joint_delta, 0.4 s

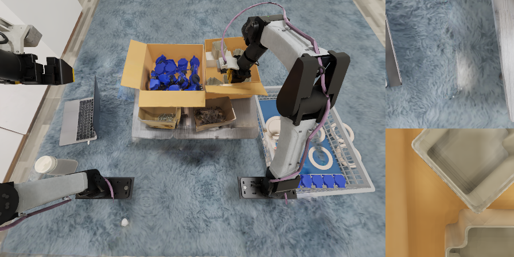R joints 8 128 114 -73 -19 -88, 436 -195 95, 1 33 -94, 99 11 5, 16. L joints 13 77 97 -82 7 11, 278 352 300, 47 -2 -88, -2 -100 2, 94. Camera -7 -36 618, 38 1 -93, 0 -100 -1

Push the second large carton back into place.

R502495504459496501501
